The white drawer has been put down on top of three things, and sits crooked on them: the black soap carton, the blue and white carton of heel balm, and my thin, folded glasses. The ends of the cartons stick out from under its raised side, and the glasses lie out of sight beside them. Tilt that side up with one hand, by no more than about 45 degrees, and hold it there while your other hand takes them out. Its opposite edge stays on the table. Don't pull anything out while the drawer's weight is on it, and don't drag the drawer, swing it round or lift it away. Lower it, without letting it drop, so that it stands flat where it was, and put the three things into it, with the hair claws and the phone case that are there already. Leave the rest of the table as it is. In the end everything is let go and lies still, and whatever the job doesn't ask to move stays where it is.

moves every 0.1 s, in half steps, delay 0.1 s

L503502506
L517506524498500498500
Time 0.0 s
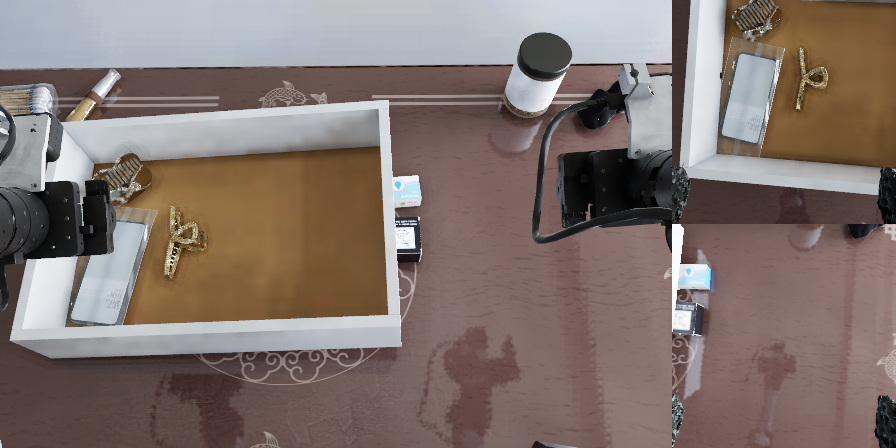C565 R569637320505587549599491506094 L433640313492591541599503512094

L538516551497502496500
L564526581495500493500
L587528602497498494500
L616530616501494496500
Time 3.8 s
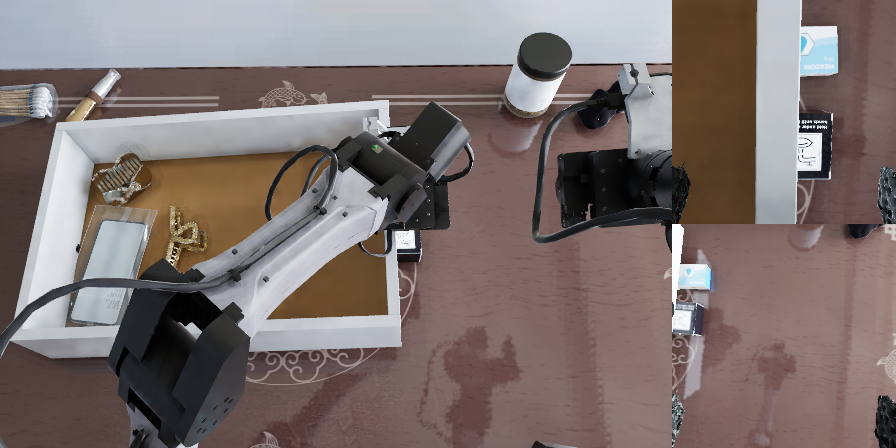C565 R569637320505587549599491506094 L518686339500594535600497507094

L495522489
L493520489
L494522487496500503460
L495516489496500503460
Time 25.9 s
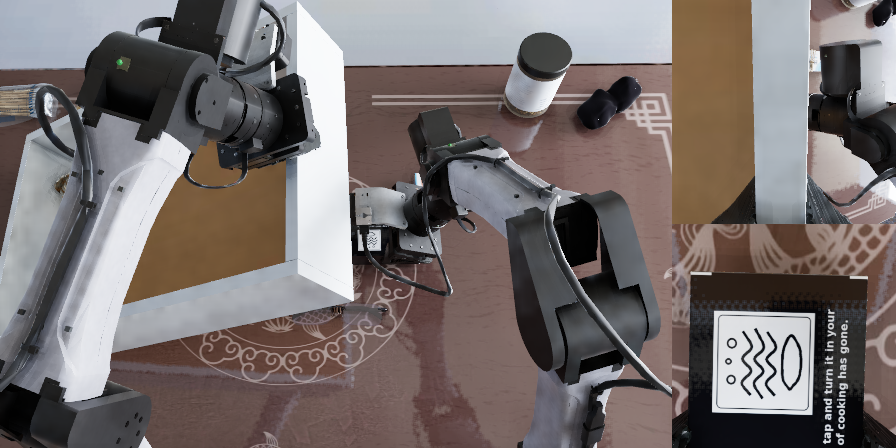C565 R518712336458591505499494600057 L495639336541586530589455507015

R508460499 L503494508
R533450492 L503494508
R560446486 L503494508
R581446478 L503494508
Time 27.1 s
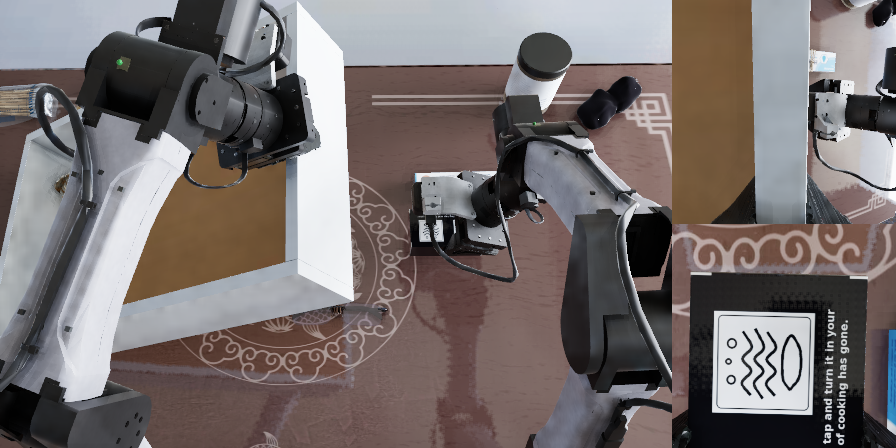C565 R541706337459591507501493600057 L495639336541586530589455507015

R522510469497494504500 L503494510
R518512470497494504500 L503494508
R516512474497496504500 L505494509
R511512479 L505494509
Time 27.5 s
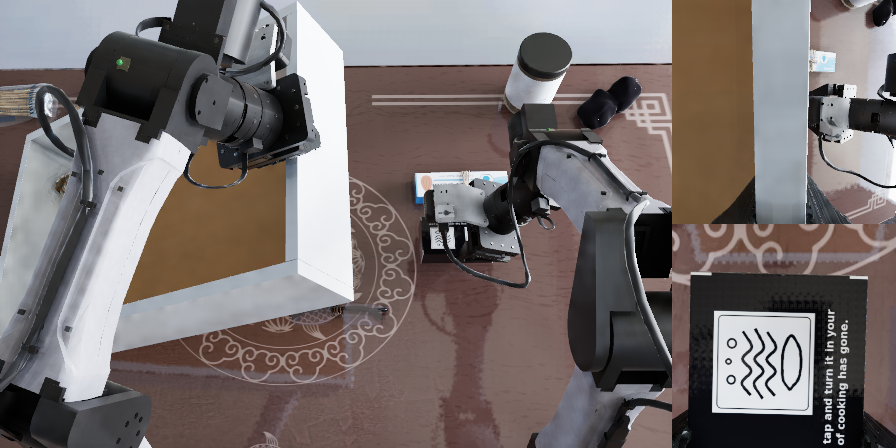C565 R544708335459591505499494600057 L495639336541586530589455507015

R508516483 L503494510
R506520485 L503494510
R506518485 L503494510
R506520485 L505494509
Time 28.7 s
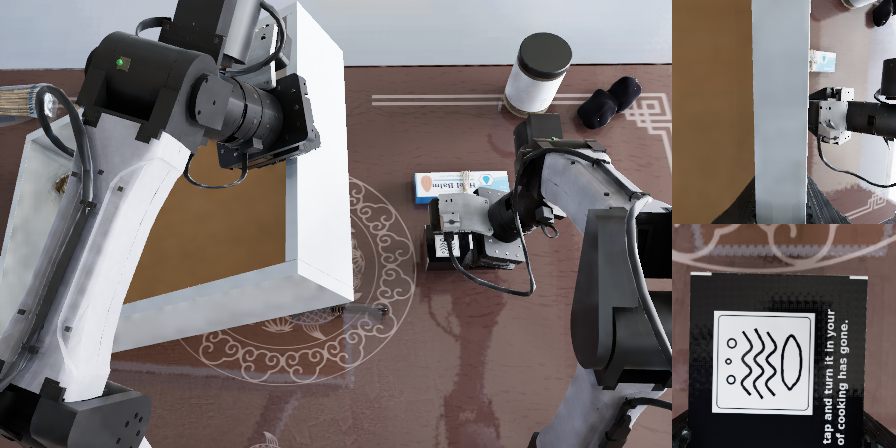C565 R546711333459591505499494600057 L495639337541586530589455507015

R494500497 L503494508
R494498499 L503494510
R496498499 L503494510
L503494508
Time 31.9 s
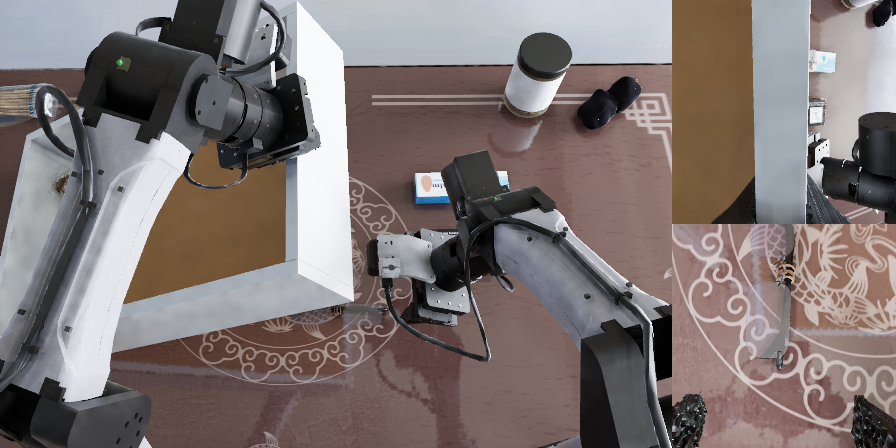C565 R520698311448585501499498600069 L495639337541586530589455507015

R466478498509506509500 L505494509
R470478500509504509500 L503494508
R474478501509504507500 L503494510
R474480501509504507500 L503494510
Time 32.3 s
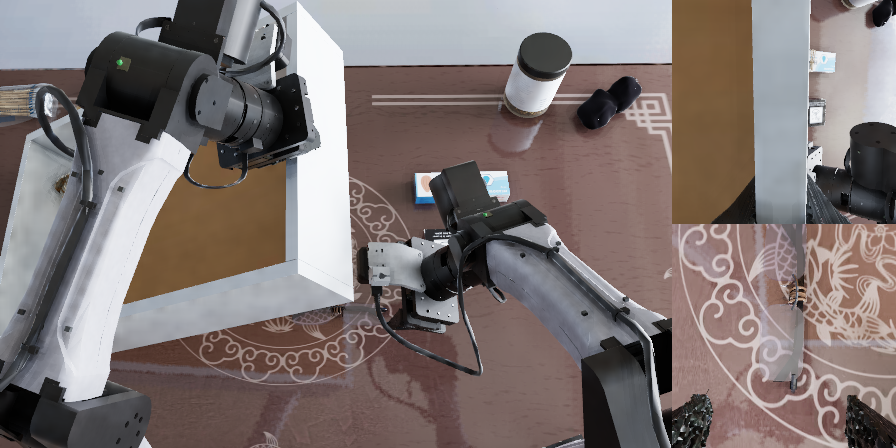C565 R516698309446584502500498600066 L495639337541586530589455507015

R474480499509504507500 L505494509
R474480501509502507500 L505494509
R479480503509502507500 L503494510
R483480508507502507500 L503494510
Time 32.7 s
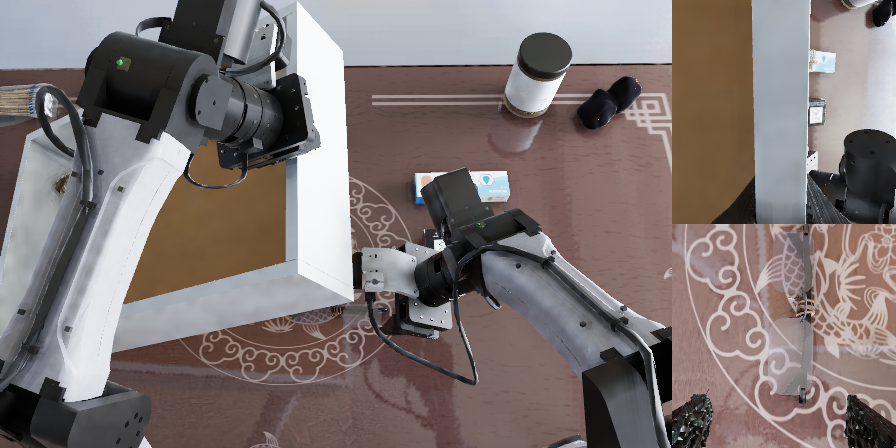C565 R514698307445584502501498600066 L495639337541586530589455507015

R487480508507502505500 L503494508
R487480508507502505500 L503494508
R489480509509502505500 L503494508
R489480509509500505500 L503494510
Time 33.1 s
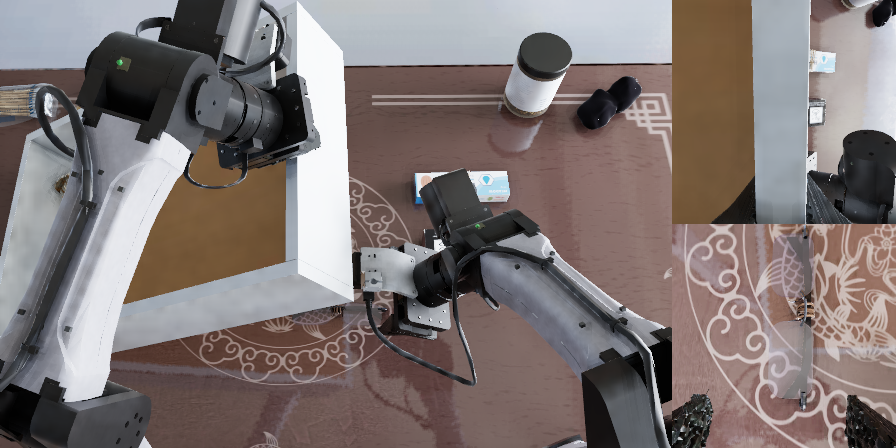C565 R514698307445583503502498600066 L495639337541586530589455507015

R489482507507500505500 L503494508
R493488505 L503494508
R496494503 L505494509
R497496504 L503494510
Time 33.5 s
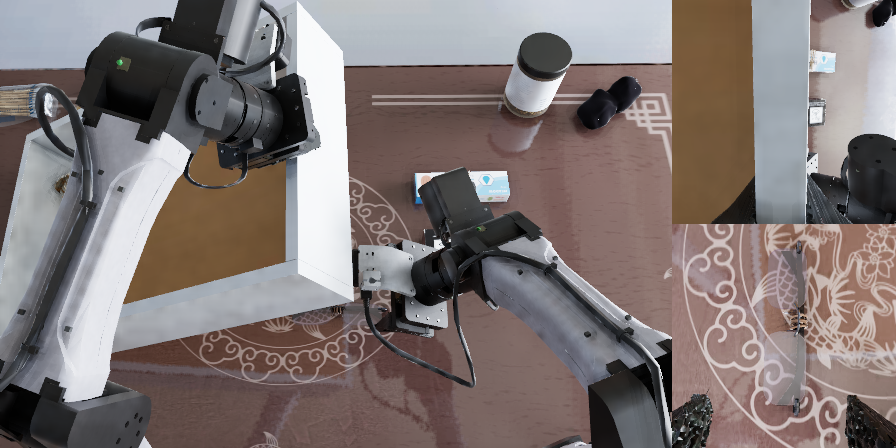C565 R513696308443582505502495600066 L495639337541586530589455507015

R500496502 L503494510
R500496502 L503494510
L505494509
L503494508
L503494510
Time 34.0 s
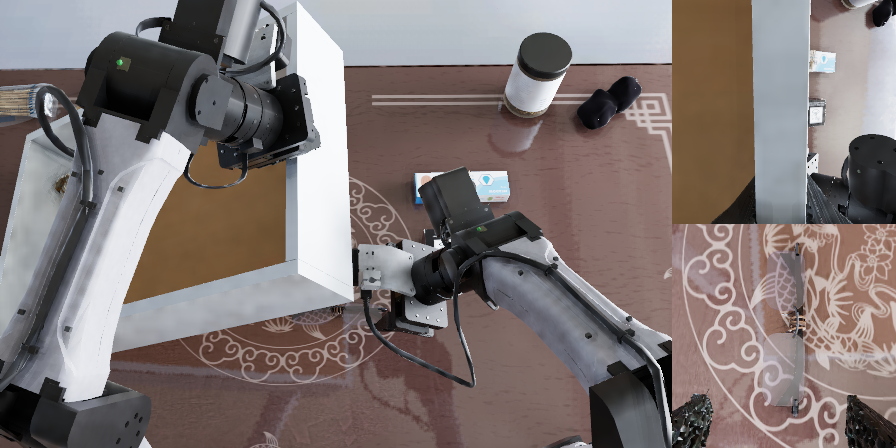C565 R513696308443582505502495600066 L495639337541586530589455507015

L503494510
R484522502 L505494509
R467546502 L503494508
R462562501500502500500 L503494508
R470580498496506497500 L503494510
R481576504497508496500 L503494508
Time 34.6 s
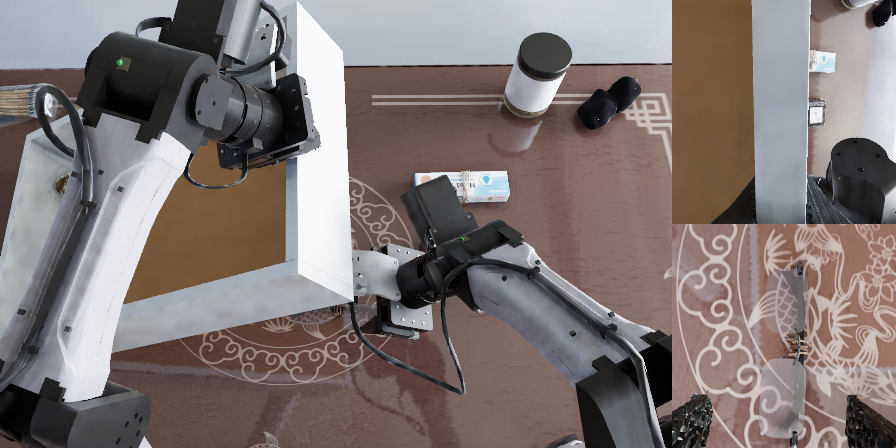C565 R506702307441581505500494600066 L495639337541586530589455507015

R487566510499508496500 L503494510
R492556511501506494500 L503494508
R499552508499506494500 L503494508
R504546503499506492500 L503494508
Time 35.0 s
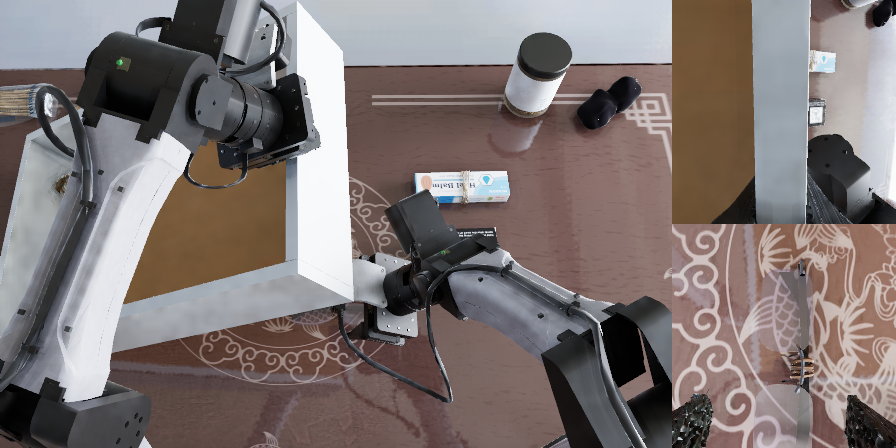C565 R504706308440580506501494600066 L495639337541586530589455507015

R508542501497504492500 L503494508
R510538499497504492500 L503494508
R512536500497504490500 L503494508
R514534498497504490500 L503494508
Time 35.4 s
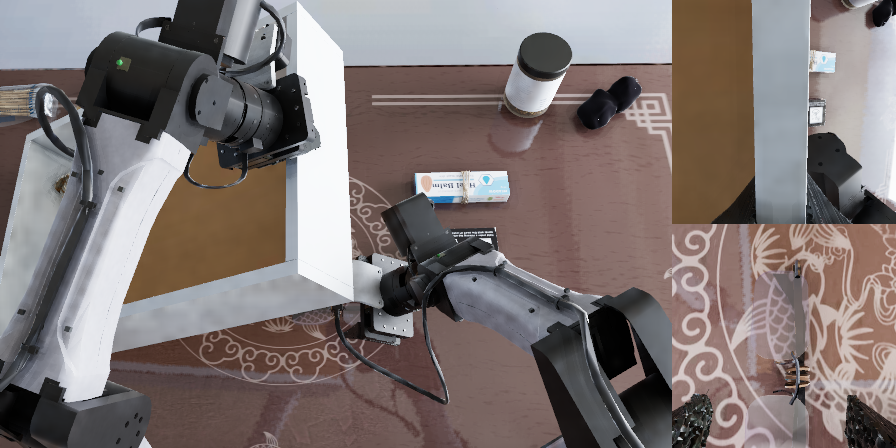C565 R503708309440579507502493600066 L495639337541586530589455507015

R515534496495504489500 L503494508
R515534494495504489495 L503494508
R515534494495504489495 L503494508
R515530494495502491494 L503494508
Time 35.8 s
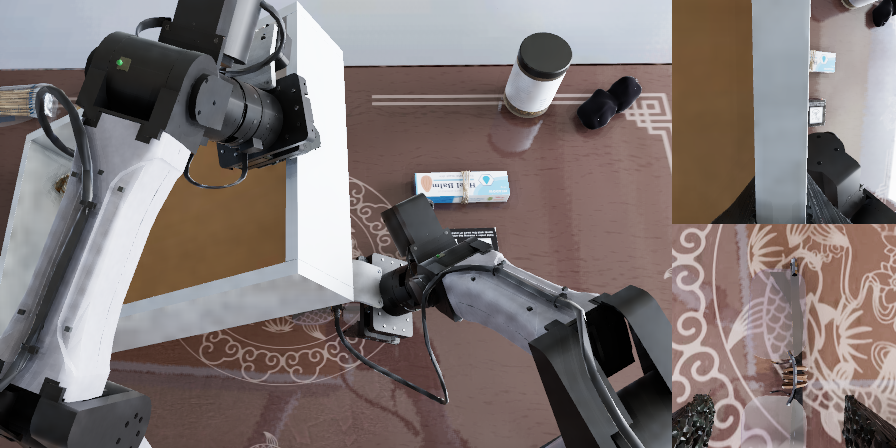C565 R504710308441581507503494600062 L495639337541586530589455507015

R508518497499502494494 L503494508
R504506501501500496494 L503494508
R502500502502500498494 L503494508
R500498502500500500494 L505494509
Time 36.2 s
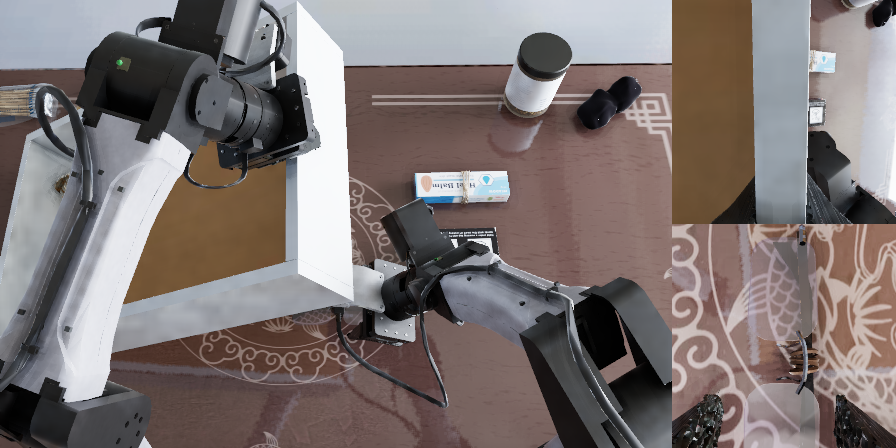C565 R505712308444582506503495600054 L495639337541586530589455507015

R498498500500500502494 L503494508
R498498500500500502494 L503494510
R498498500500500502494 L503494510
R498498500500500502494 L505494509
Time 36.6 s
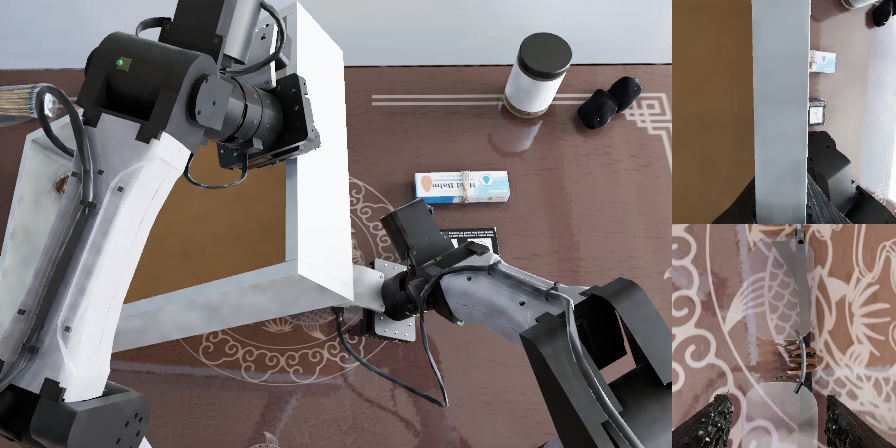C565 R505712308444582507503494600045 L495639337541586530589455507015

R500498500500500500494 L503494508
R500498500500500500494 L503494510
R500498500500500500494 L503494510
R500498500500500500494 L505494509
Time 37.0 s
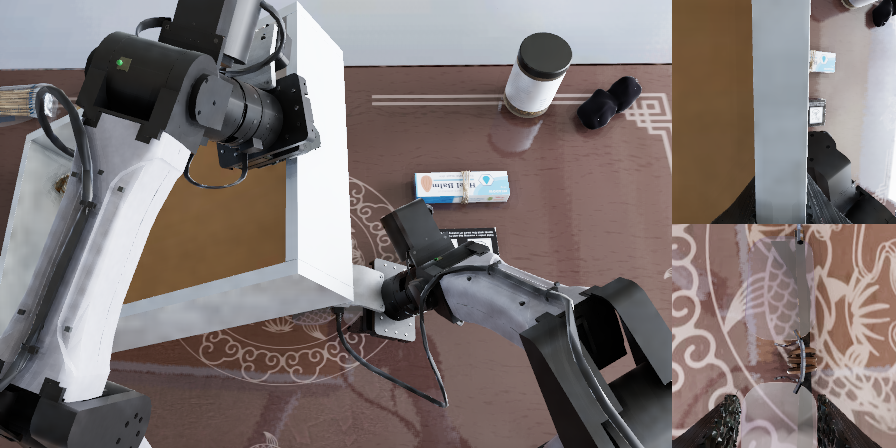C565 R505712308444582507503494600037 L495639337541586530589455507015

R500498500500500500494 L503494508
R500498500500500500494 L503494510
R498498500500500500494 L503494510
R500498498500500500494 L503494508
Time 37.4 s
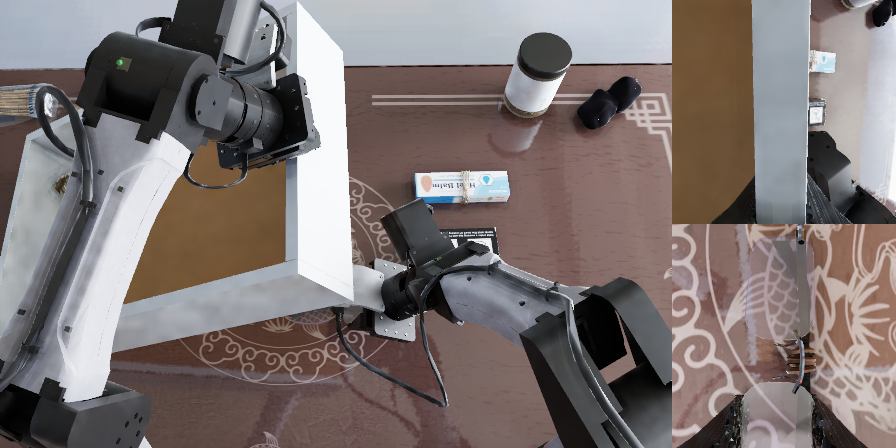C565 R505712308444582507503494600031 L495639337541586530589455507015

R500498500500500500495 L505494509
R500498500500500500495 L503494508
R506480499500500500507 L503494508
R512462500 L503494510
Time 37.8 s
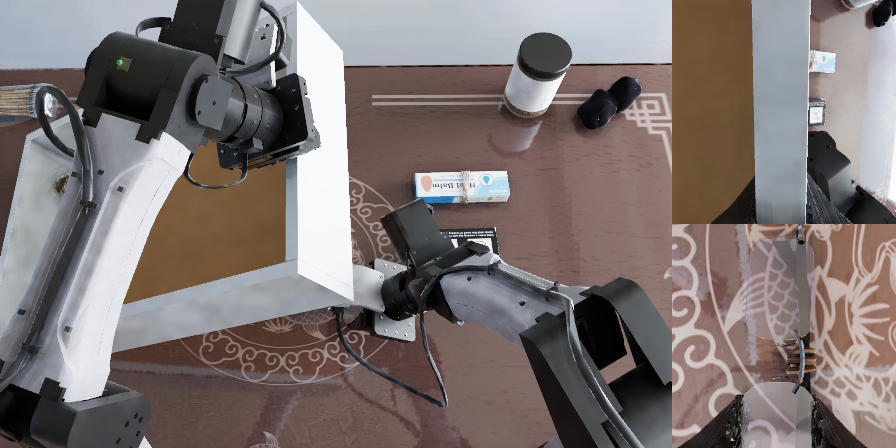C565 R505712308444582507503494600031 L495639337541586530589455507015

R538454501 L503494508
R562450502 L503494510
R580454506 L503494508
R583458499499494504500 L503494508
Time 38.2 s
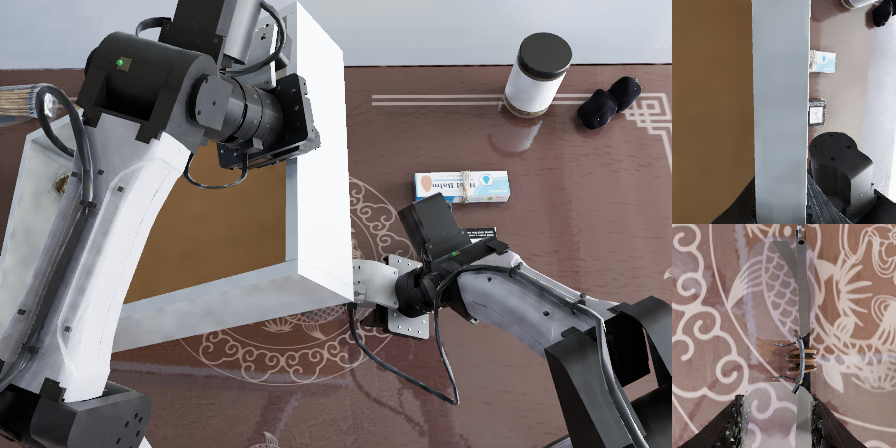C565 R513707310445583510507493600031 L495639337541586530589455507015

R578458490497490504500 L503494508
R576454488499488506500 L503494508
R575450486499486506500 L503494508
R575450484499486506500 L505494509
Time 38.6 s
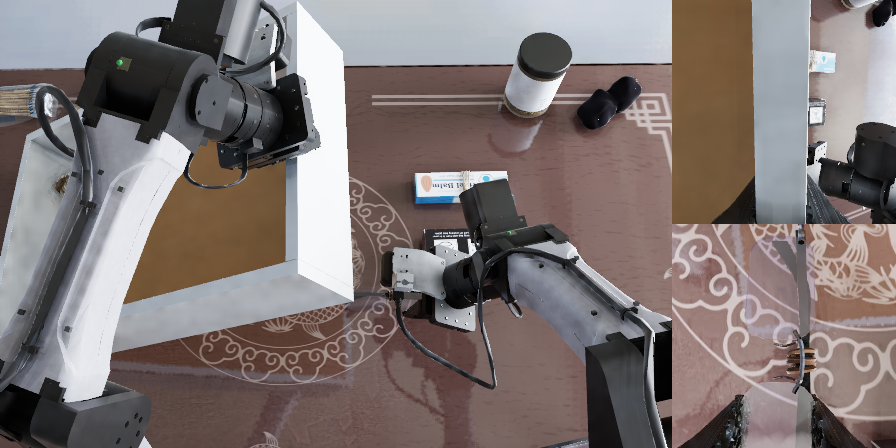C565 R529703311446584510508494599031 L495639337541586530589455507015

R573450481499486506500 L503494508
R573450479499486508500 L503494508
R570448477497488508500 L503494510
R559452478497488508500 L503494508
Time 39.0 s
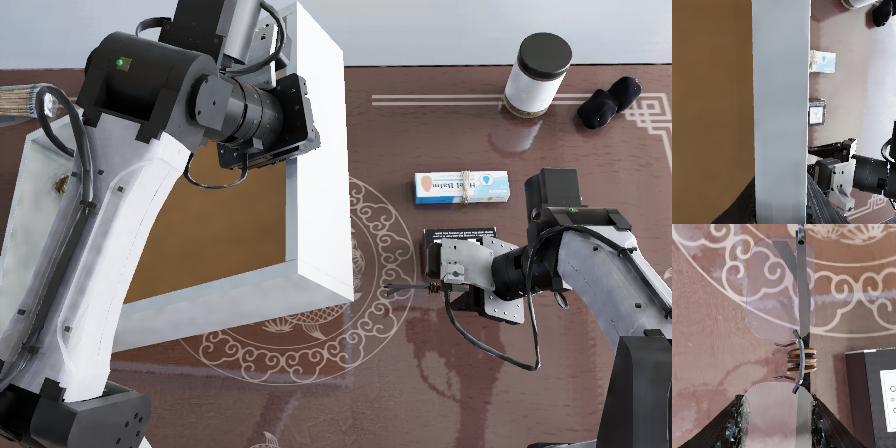C565 R542699312446584511508492599031 L495639337541586530589455507015

R542460475495486507500 L503494508
R532468472493488507500 L503494508
R526474473491490509500 L503494508
R525478475489492509500 L503494508
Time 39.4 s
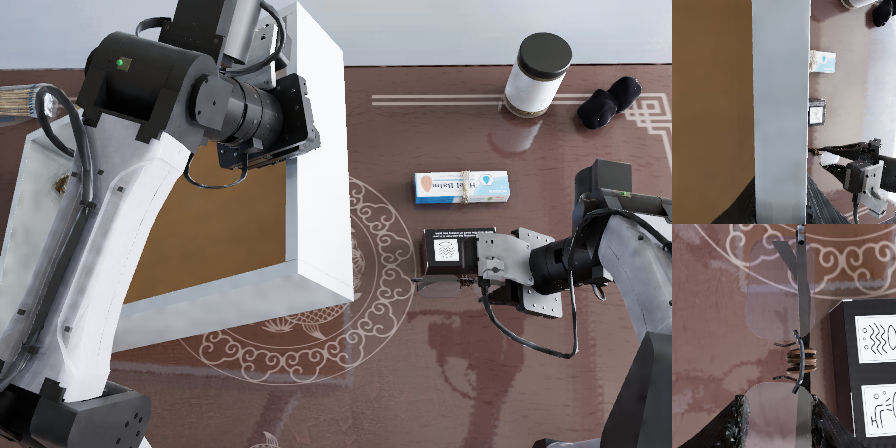C565 R549694312446583512505489599031 L495639337541586530589455507015

R521482477489494507500 L503494508
R515482478491494507500 L503494508
R511484477491494507500 L503494508
R511484479491496507500 L503494508
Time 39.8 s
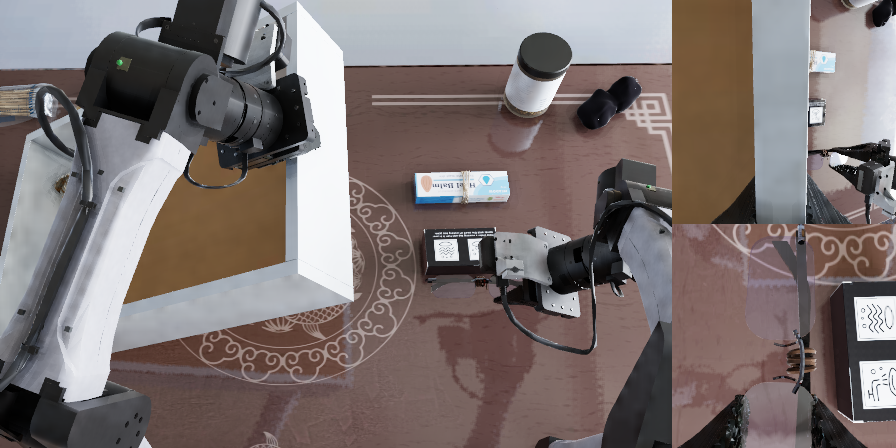C565 R553693312445583511504489599031 L495639337541586530589455507015

R513484481489496505500 L503494510
R514484482489496505500 L503494508
R510486483489496505500 L503494508
R505490480489496505500 L503494508
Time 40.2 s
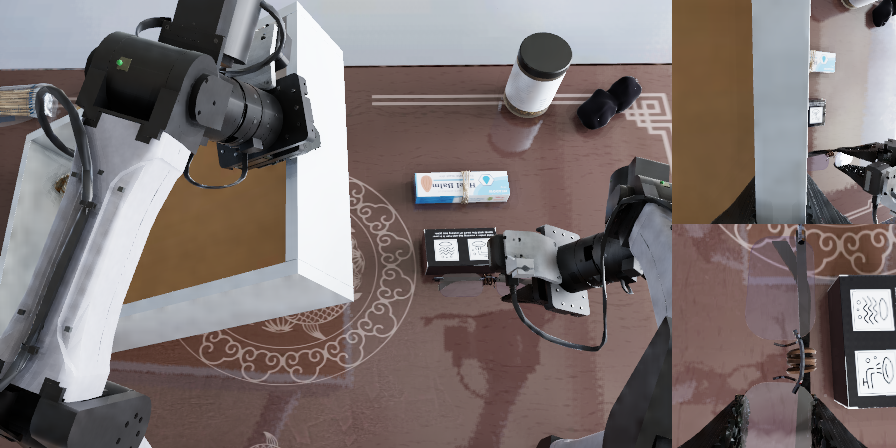C565 R555692312444582512504489599031 L495639337541586530589455507015

R501492478487498504500 L503494508
R501492478487498504500 L503494508
R501492480487498504500 L505494509
R501492480489498505500 L503494508
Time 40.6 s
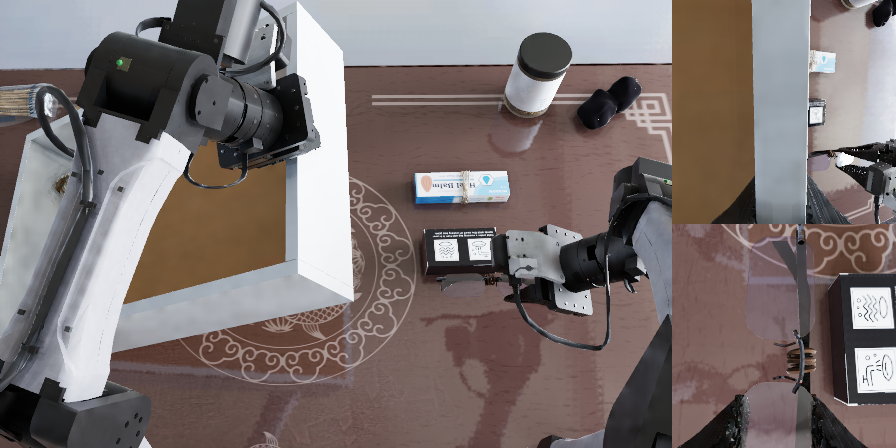C565 R556691312444582510503490599031 L495639337541586530589455507015

R500494482490498503500 L503494510
R498496484492498503500 L503494510
R497496490494500501500 L503494508
R499498494 L505494509
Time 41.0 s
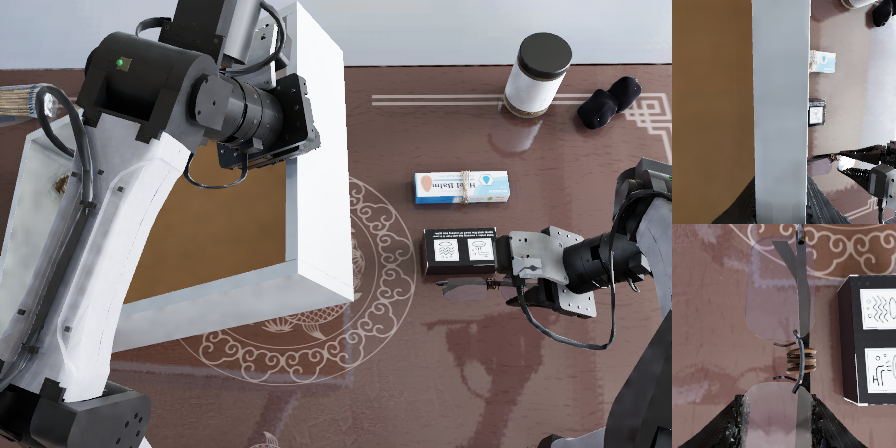C565 R555691310443582507502493600031 L495639337541586530589455507015

L503494508
L503494510
L503494510
L503494508
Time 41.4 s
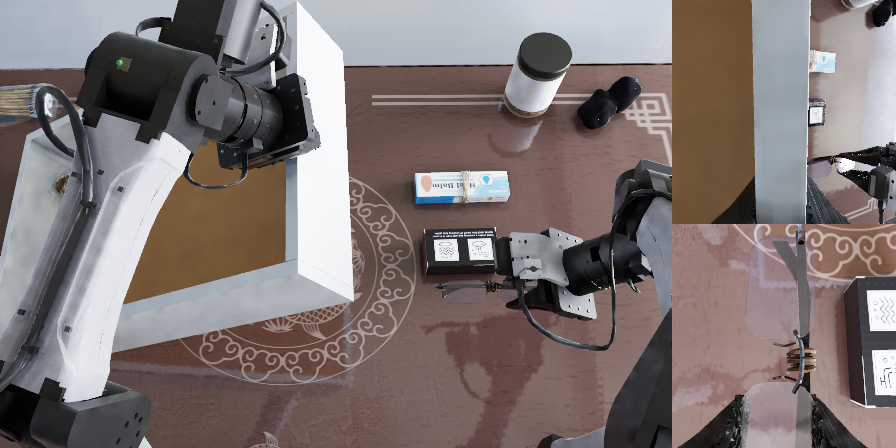C565 R555691309443582506502494600031 L495639337541586530589455507015

L505498509
L505500509504498501490
L509510509504498503490
L515518508503498504490
L521530509505496509490
L525538507504496513490
L527548508504494515490
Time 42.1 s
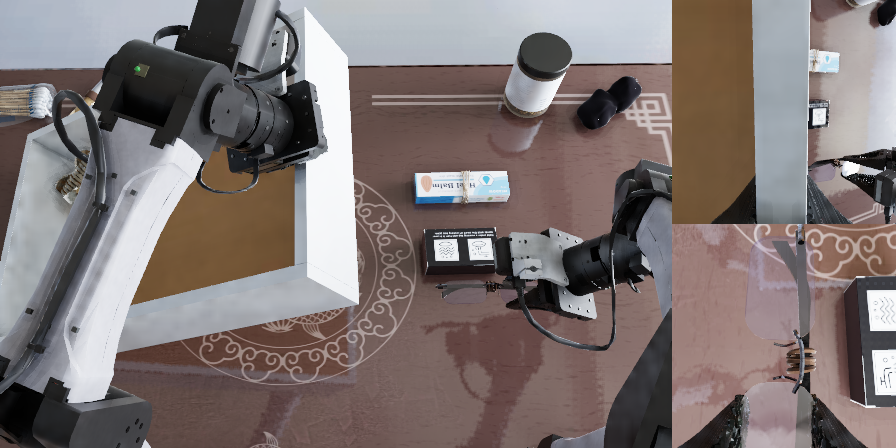C565 R555691309443582506502494600031 L499644336537588530591459506015

L529552508504492517490
L529560510504492519490
L529564510503490521490
L529574512503488523490
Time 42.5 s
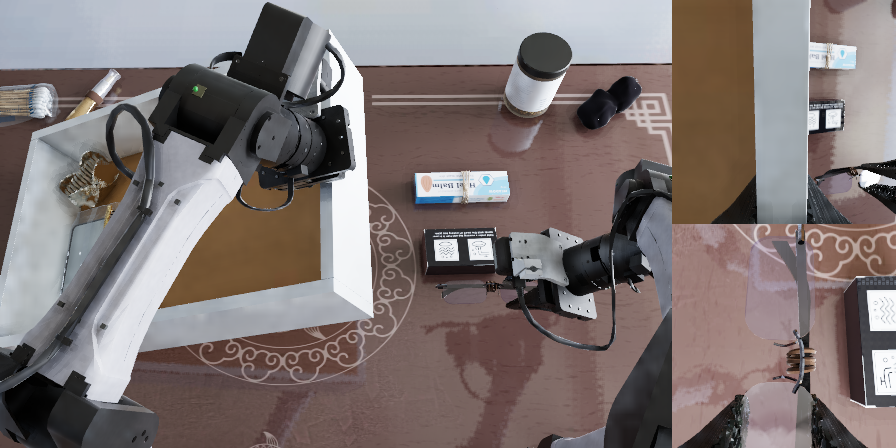C565 R555691309443582506503495600031 L504652335531590530594466505015

L530584516503486527490
L528594520502484529490
L525602525502482531490
L514586530503482527490
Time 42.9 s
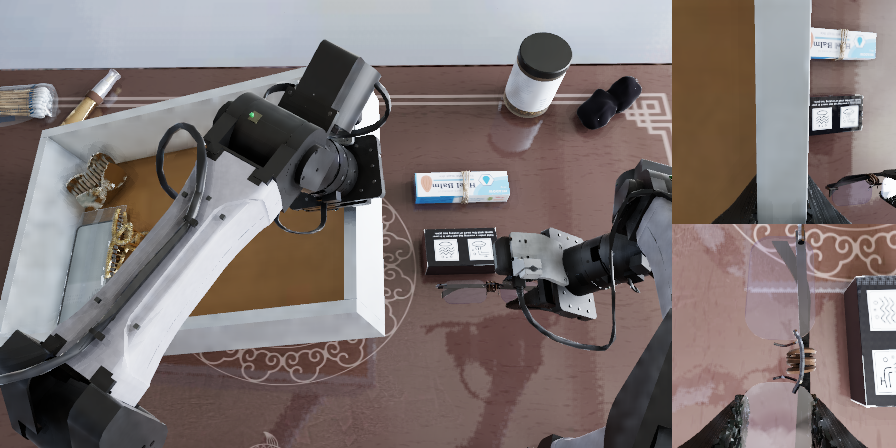C565 R555691309443582506503495600031 L509662333523592530597474504014

L512592530503482527490
L511598528502482529490
L511610526502482533490
L509620525502482534490
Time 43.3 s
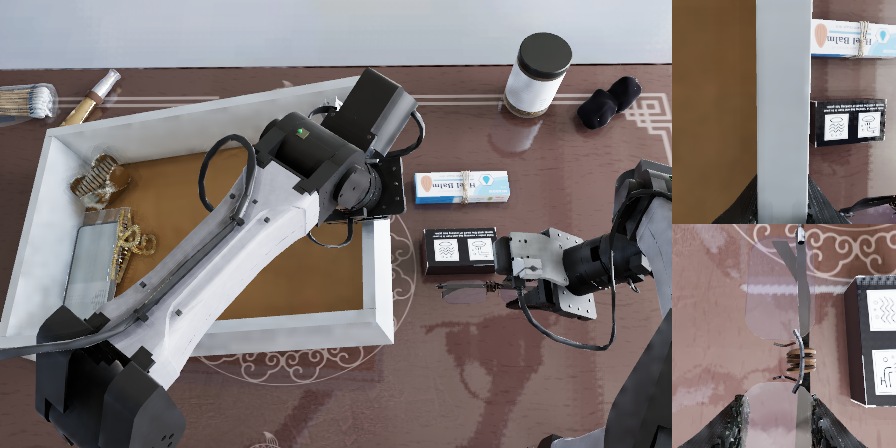C565 R555691309443582506503495600031 L514672334515594531598483505014

L503616523502482534490
L497610520502482533490
L491602519502482531490
L488598517502482529490
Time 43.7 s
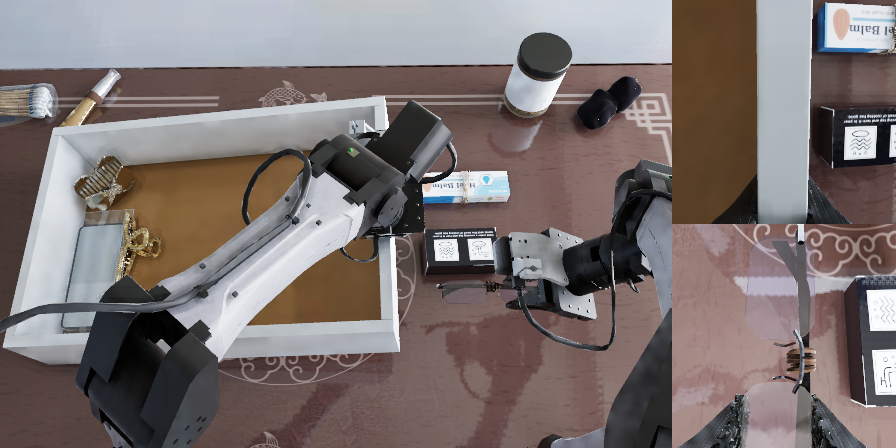C565 R555691309443582506503495600031 L517684335506595531600492505014

L484588516500482528490
L482582514501482526490
L478570513501482524490
L477560509499482522490
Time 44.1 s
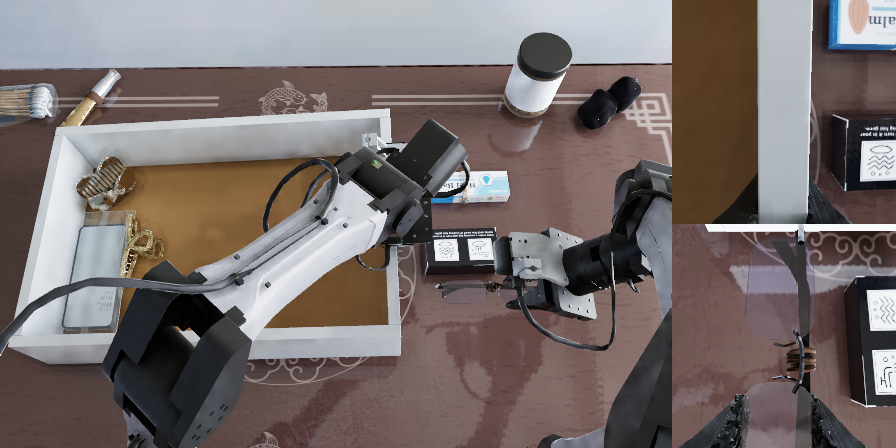C565 R555691309443582506503495600031 L518691336500595532600498506014

L475550509499484520490
L475546507500484518490
L475544507500484518540
L475544507500484518540
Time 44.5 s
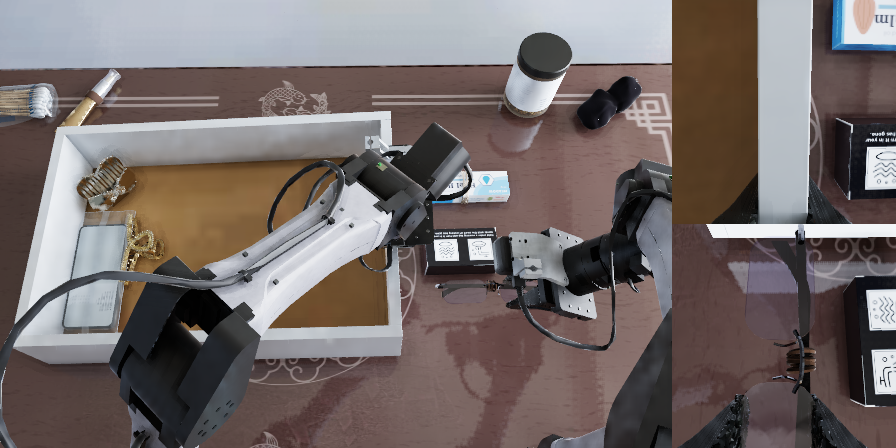C565 R555691310443582506503494600031 L521690340503592539600495505038

L469548494493482519540
L445576457474480527522
L437590439464482532516
L440592436462484529505
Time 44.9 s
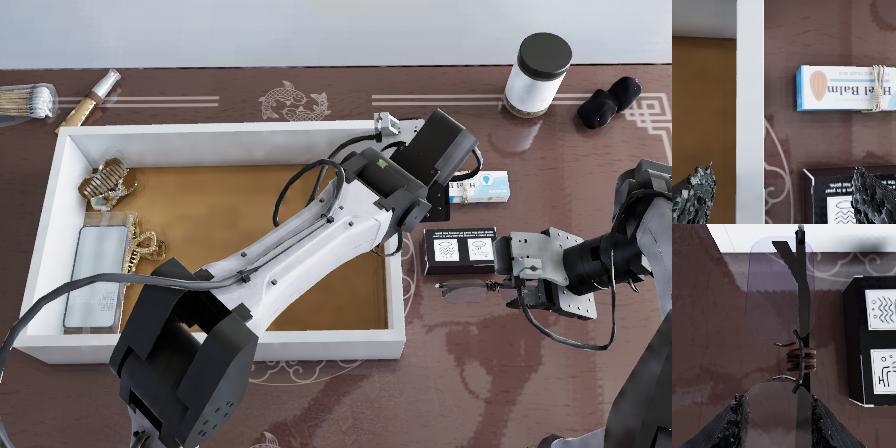C565 R555691310443582506503494600031 L523686346504588548600492506074

L444590434460484527500
L446580432462488525500
L448558437467490524500
L457514446473494521500
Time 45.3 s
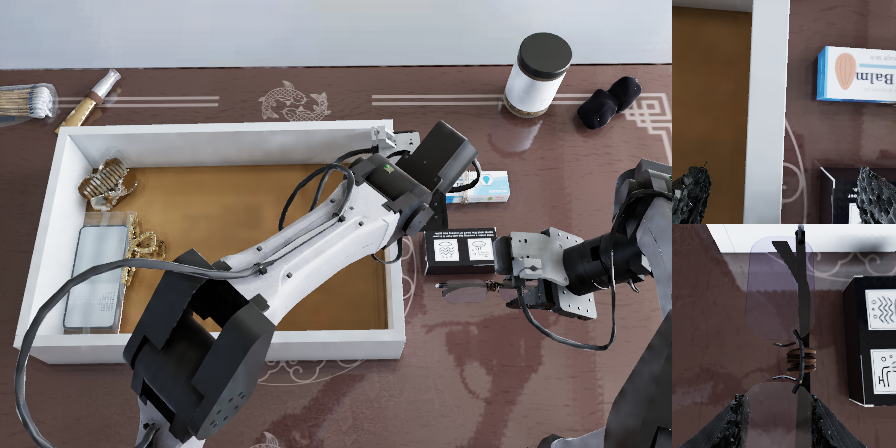C565 R555691310443582506503494600031 L520695343497591541599498511074

L465480457478496515500
L476444467482498514500
L485416474487500510500
L487402474487502510500
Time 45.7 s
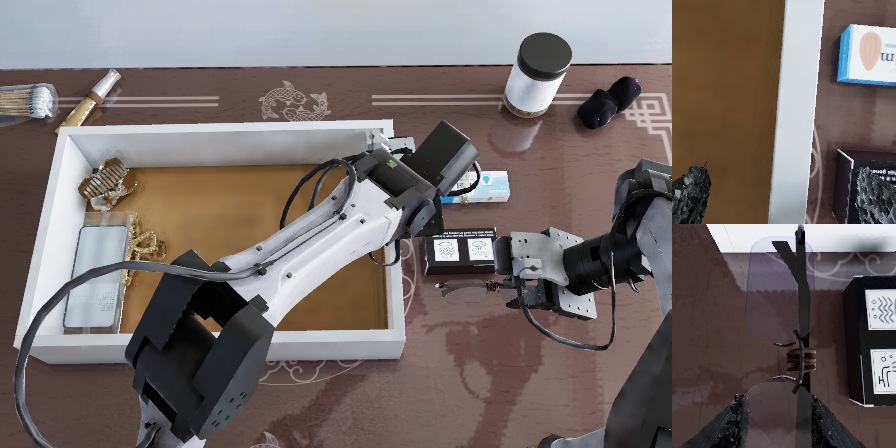C565 R555691310443582506503494600031 L520688342495592539599499514074

L482408465484502514500
L473446460482502516500
L467484457480502517500
L463510457479502519500
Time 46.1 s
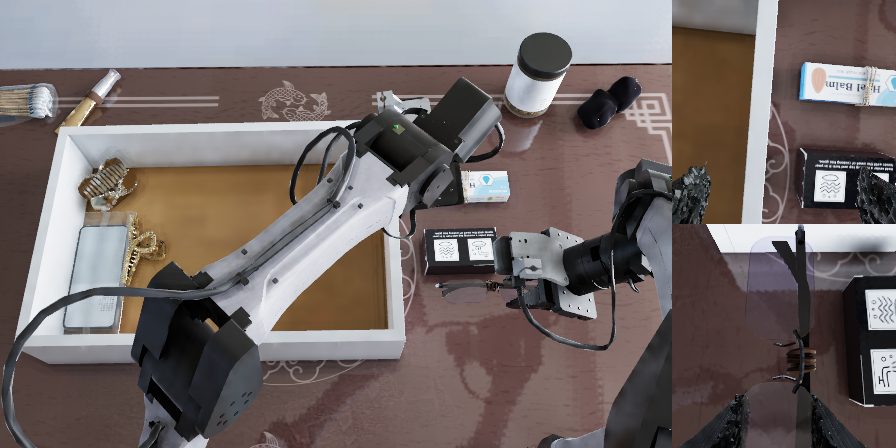C565 R555691310443582506503494600031 L522676342496592540599498513074

L466510465482502516500
L472506470484502514500
L475504473486502512500
L479502477489502511500
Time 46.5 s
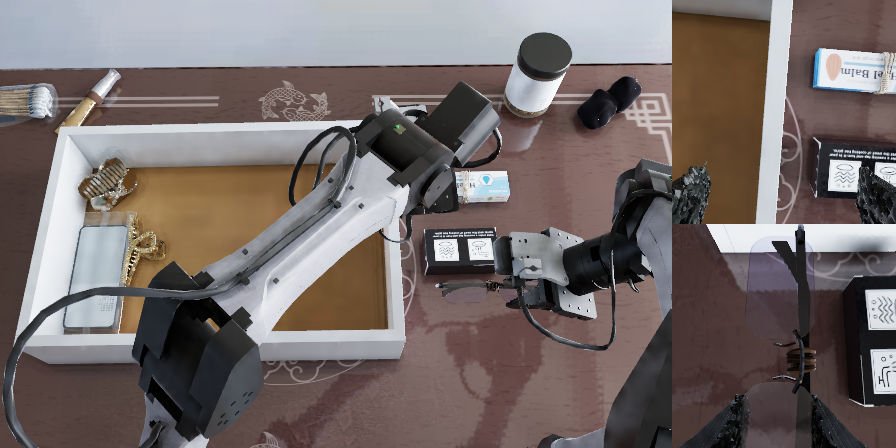C565 R555691310443582506503494600031 L520677340493593537599502513074

L482500482491502509500
L486500484491502507500
L491502489493502505500
L495504493
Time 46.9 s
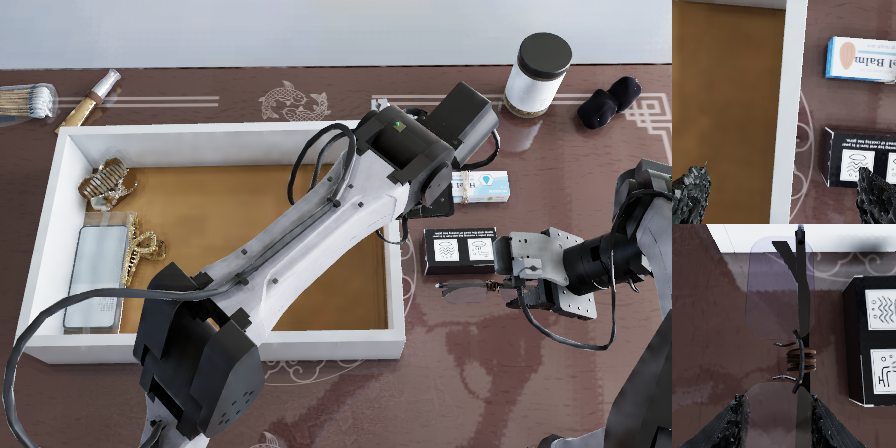C565 R555691310443582506503494600031 L518676338491594534599505513074

L499504496
hold
hold
hold
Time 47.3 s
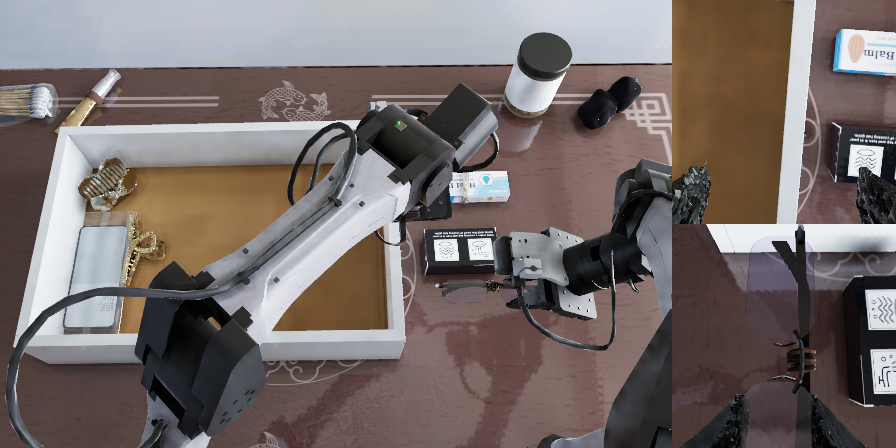C565 R555691310443582506503494600031 L518677338490594533599506513074

hold
L486492496
L469484492
R492484501 L446474483502500498500
R482468502 L426460476504500497500
R465448504 L416440479509498493500
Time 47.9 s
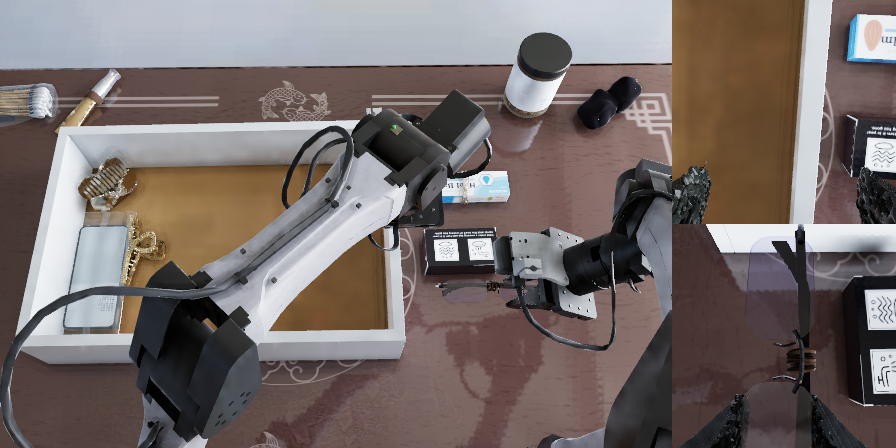C565 R556690310443582508503493600031 L512679334486595529599511511074

R451434502 L419430483513500490500
R432434495493498505500 L423438484513500492500
R423442490489500507500 L426448482511502491500
R415456489487502506500 L428454482509502493500
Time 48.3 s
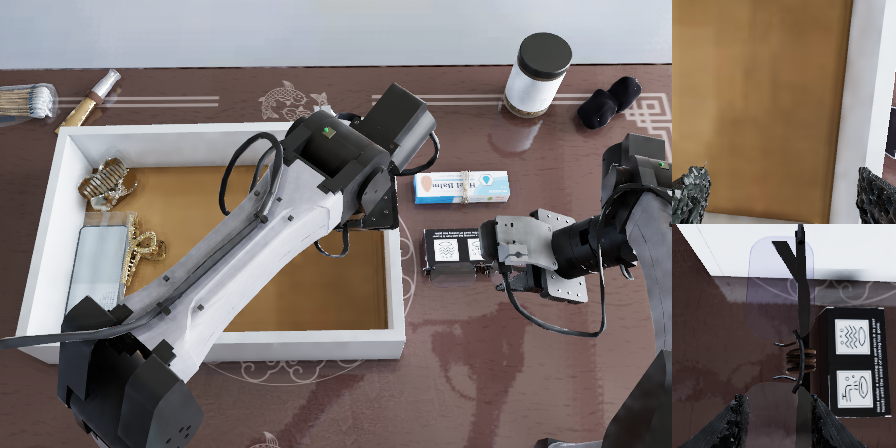C565 R548681313445583510500488599031 L498670331487594531599509513074

R410464492487504508500 L428454482509502493500
R407472498489506509500 L428454480509502493500
R408478506493506507500 L424454476509504493500
R407482516497508508500 L423456474509504495500
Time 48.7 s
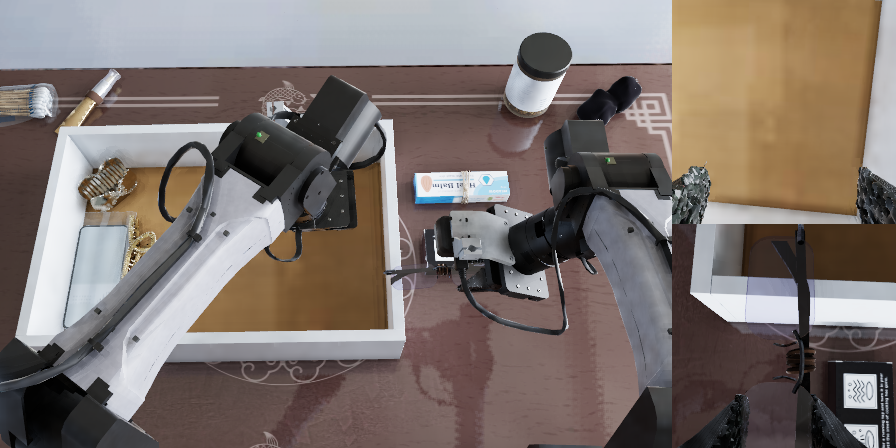C565 R535678310445584503498495600031 L487664329488593534599507513074

R406484524501508508500 L423458472506504497500
R406484528503508508500 L424460468504504497500
R405486530505506507500 L422466466504504499500
R405490532505506507500 L420468461
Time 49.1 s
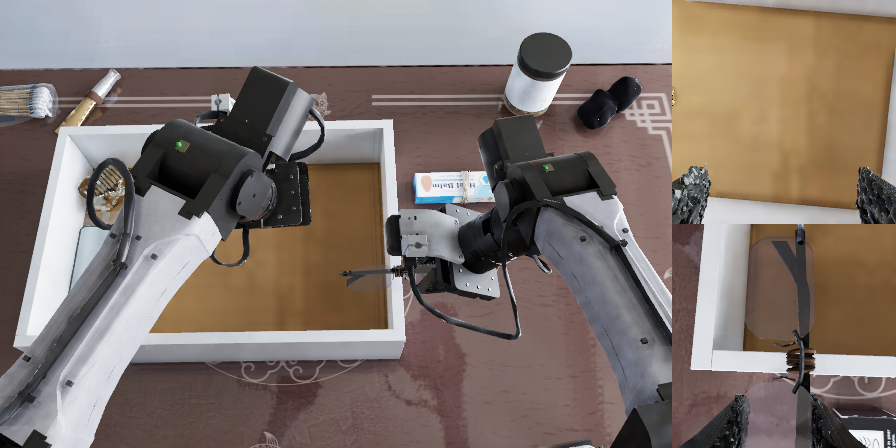C565 R521677310445583502498496600031 L475657327490592537599505514074

R405498534503506506500 L423468460502506498500
R407512536501506504500 L425466460502506498500
R409522536502506502500 L427468460502506498500
R410532537504506501500 L429470460502508498500
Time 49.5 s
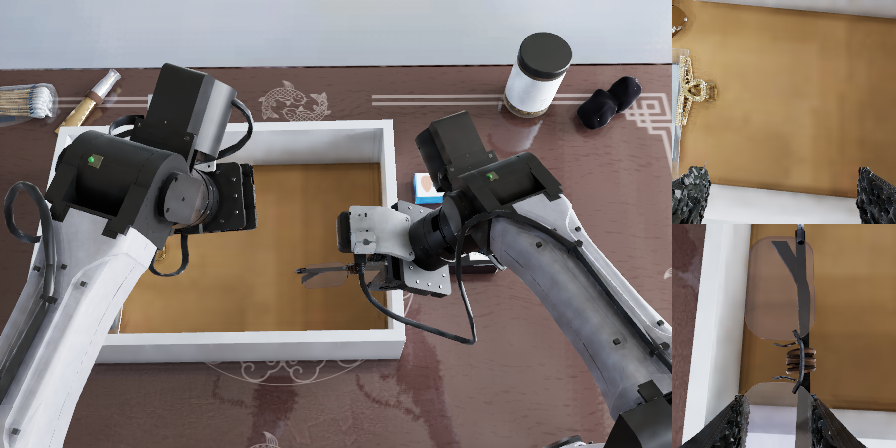C565 R508677311444583501497497600031 L461652323489592538599506515074

R412538537506506503500 L431470461502508498500
R418550538506506503500 L431466461504508497500
R424560539506506503500 L434462463504508497500
R433572534506504503500 L436456465508510497500
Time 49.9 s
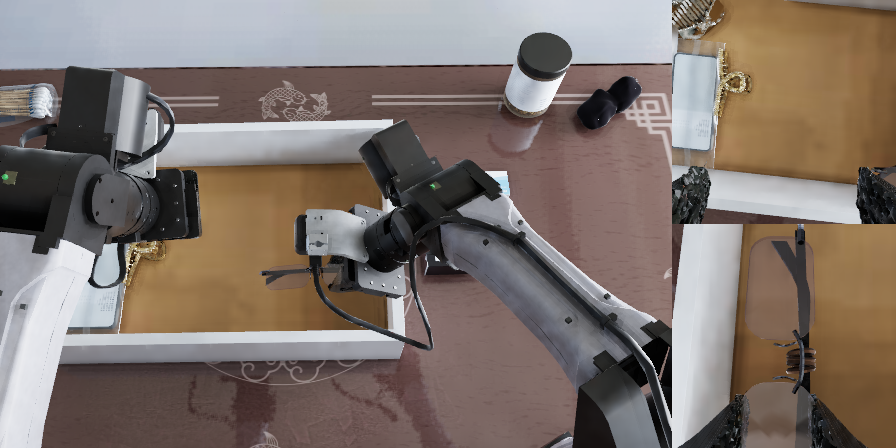C565 R495684313444583502498497600031 L446649319488593536598506516074

R440584526506504503500 L438450468510510497500
R447590521 L442450466510510497500
R449590520 L448450469510512497500
R459564521506502503500 L473462476510512497500
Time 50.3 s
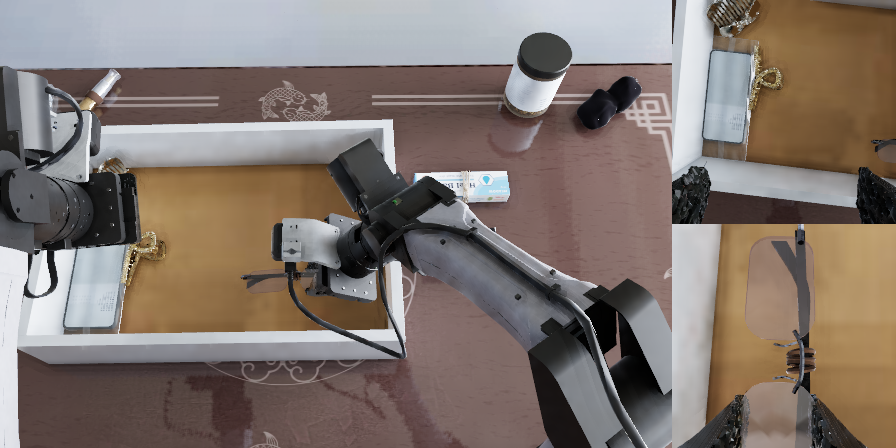C565 R489695314444583502499497600031 L434643315488592537598506517074

R463558519506502503500 L488472480508512497500
R466554516506502503500 L498480486506510497500
R468554510 L497478490508508497500
R475558505 L499480494510504497500
